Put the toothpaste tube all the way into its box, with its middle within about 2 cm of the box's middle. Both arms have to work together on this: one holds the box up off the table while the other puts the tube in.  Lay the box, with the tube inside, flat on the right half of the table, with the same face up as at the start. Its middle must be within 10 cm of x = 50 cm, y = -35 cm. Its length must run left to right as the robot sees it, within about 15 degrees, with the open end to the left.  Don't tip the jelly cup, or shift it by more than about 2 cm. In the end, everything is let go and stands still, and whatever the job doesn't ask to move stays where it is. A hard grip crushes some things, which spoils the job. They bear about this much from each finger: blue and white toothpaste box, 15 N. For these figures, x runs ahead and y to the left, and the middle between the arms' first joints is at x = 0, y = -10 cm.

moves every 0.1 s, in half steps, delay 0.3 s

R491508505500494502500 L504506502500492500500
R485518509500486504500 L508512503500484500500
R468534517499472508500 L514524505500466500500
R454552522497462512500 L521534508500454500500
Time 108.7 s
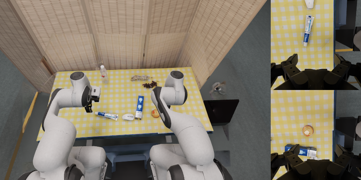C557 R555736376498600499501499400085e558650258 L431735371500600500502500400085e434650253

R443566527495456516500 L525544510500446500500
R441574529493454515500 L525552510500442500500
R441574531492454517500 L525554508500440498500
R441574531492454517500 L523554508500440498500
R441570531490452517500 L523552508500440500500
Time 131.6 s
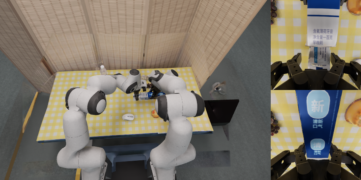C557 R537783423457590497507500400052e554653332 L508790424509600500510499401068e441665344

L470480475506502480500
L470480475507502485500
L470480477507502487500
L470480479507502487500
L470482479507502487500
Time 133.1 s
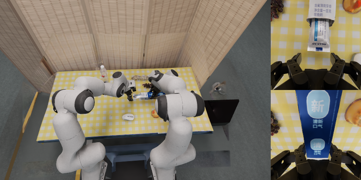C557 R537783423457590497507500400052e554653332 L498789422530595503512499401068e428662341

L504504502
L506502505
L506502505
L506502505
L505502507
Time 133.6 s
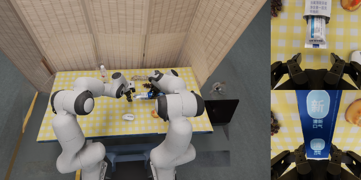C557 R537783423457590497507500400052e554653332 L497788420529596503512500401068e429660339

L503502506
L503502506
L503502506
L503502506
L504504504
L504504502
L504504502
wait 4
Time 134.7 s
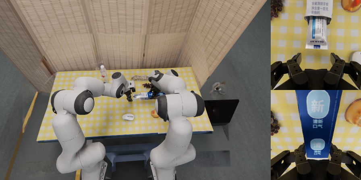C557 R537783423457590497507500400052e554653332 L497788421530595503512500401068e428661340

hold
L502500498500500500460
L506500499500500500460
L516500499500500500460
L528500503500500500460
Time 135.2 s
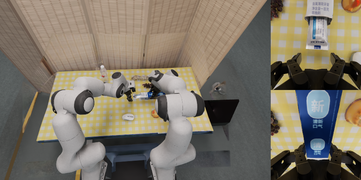C557 R537783423457590497507500400052e554653332 L497789421530595503512499401066e428661340

L548500504500500500463
L560502505500498500472
L548504506500496502482
L543506508500496502492
L535506509
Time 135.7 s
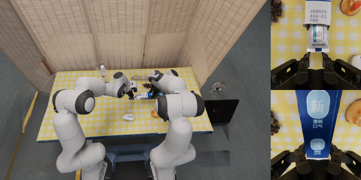C557 R537783423457590497507500400052e554653332 L502788421531595503510500401021e430662341

L529506511500494504500
L523506510500494504500
L519506508500494504500
L517506508
L515506507
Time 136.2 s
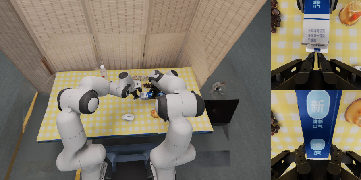C557 R537783423457590497507500400052e554653332 L511788421532595503510500401008e434663343

L513504507
L509504507
L507504507
L505504507
L501504506
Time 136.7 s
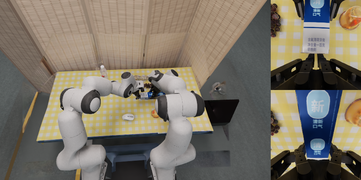C557 R537783423457590497507500400052e554653332 L515788421532595503510500401008e436664344

L499504506
L497504506
L496506504
L496506504
L496506504
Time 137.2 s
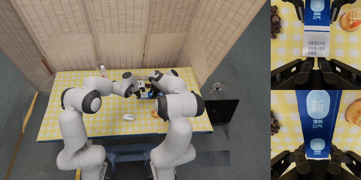C557 R537783423457590497507500400052e554653332 L517788422532595504511500401008e437665344

L496504504
L496504504
L496504504
L496502504
hold
hold
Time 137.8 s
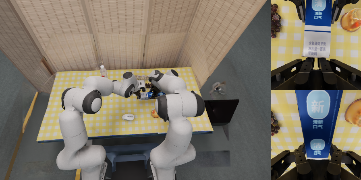C557 R537783423457590497507500400052e554653332 L517788422530595504512500401008e437665344

L480500498
L462500497
L434496494
L413492488
L415488480
R500514502 L414472472
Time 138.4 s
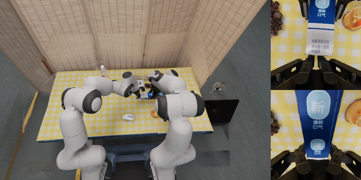C557 R537783423457590497507500400052e554653332 L514789423530595504514500401008e436665344

R500526502 L415456466500506498500
R500532502 L427452463500506500500
R502552504 L423446463502506500500
R501566510502500502500 L427448461502506502500
R503574512 L431450460502506502500
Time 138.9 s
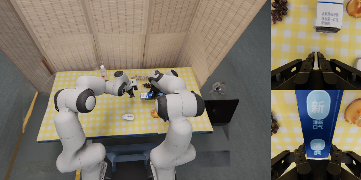C557 R537784422457590496507500400052e553653332 L500788425531595503515499401008e429663342

R503566516 L445460461
R504560518 L453468464
R504552522506502505500 L463474465
R504544524506502505500 L469478465
R506540527506502505500 L471480465
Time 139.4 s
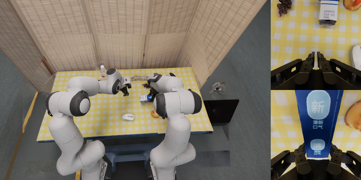C557 R537792420457590494508498400052e552656337 L488781425531595504514499401008e425658336

R505536529506502503500 L475482468
R503534528506502503500 L481484468
R503534528506502503500 L485488470
R501536528506502503500 L489490471
R503534528506502503500 L491490471
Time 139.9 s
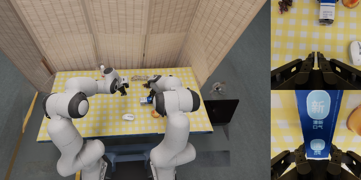C557 R537798419456590494508498400052e552658340 L484779424531595504514499401008e424656332

R503528528506502503500 L493492471
R503522528504502502500 L493490471
R503518528506502503500 L490492475
R504516526506502503500 L491492483
R504514522 L493494491
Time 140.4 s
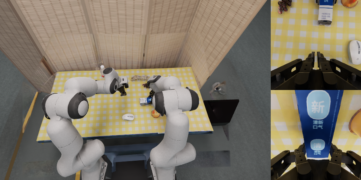C557 R537801419456590494509498400052e552660342 L484778423531595503513499401008e424655331

R503512514 L498498498
R501508508
L504502504
L504502504
L504502504
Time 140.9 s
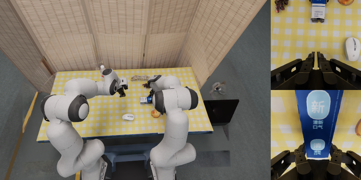C557 R537803422455589497508500400052e552661344 L482777419529596503512500401008e426653328

L504502504
L504502504
L504502504
L504502504
L503502506
L504502504
L503502506
L503502506
L503500506
L503500506
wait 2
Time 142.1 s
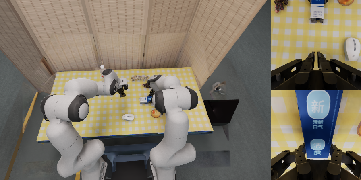C557 R537803423455589497508501400052e552662345 L482777419530595503512500401008e425653328

hold
hold
hold
R500498496500500500533 L498500498500500500540
R500494496500500500533 L498500498500500500540
R504482496500500500529 L498500498500500500540
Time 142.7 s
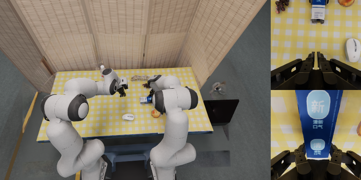C557 R537803423455589497508501400052e552662345 L483777420531595503512499401008e425654328

R506468499500500500521 L498500498500500500540
R512438499500500500512 L498500498500500500540
R518410498 L498500498500500500540
R519416494 L498500498500500500537
R517410486494502501500 L500500498500500500528
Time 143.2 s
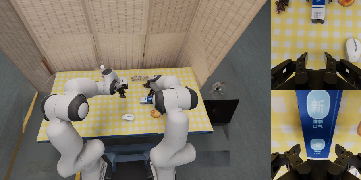C557 R537802423455589497508501400083e553661344 L483777420531595503512500401044e425654328

R516418477492502501500 L498500498500500500519
R516424475492500499500 L498500498500500500510
R516432475492500499500
R514444475492500499500
R514452475490502499500
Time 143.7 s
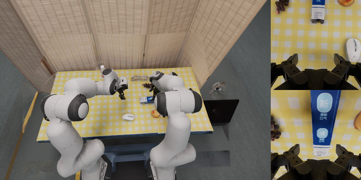C557 R539790426454589500508504400085e554657338 L483777420531595503512500401084e425654328

R512460475490502499500
R512464475490500499500
R512464477490500497500
R514464477492500497500
R514464479492502499500
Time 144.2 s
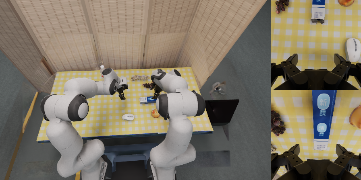C557 R540783426454589500508504400085e555654333 L483777420531595503512500401085e425654328

R514466477492502499500
R512472477490502499500
R512478475490500497500
R510482477490500497500
R510484477492500499500
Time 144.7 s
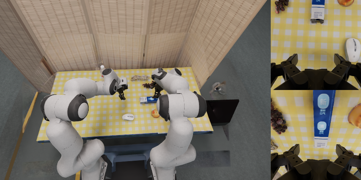C557 R541779426454589500508504400085e555653332 L483777420531595503512499401085e425654328

R510484477492500499500
R510484479492500499500
R510484483492502499500
R507488489
R503492492
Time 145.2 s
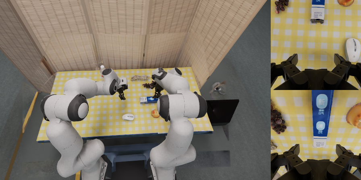C557 R541778425454589499508503400085e556652331 L483777420531595503512499401085e425654328

R500498496
hold
R500504500
R500504502
R500502504
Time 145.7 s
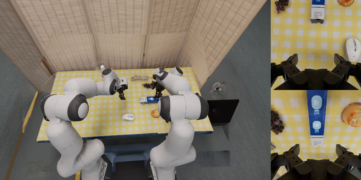C557 R542776423454589497507500400085e556651329 L483777420531595503512499401085e425654328

R500502504
R500502504
R500502504
R500502504
R500502504
R500502504
R500502504
R500502504
R500502504
R500502504
R500502504
R500502504
R500502504
R500502504
R500502504
R500502504
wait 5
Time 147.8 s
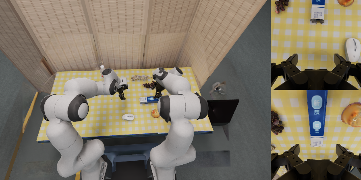C557 R542777423455589496507500400085e556651329 L483777420531595503512500401085e425653328

done
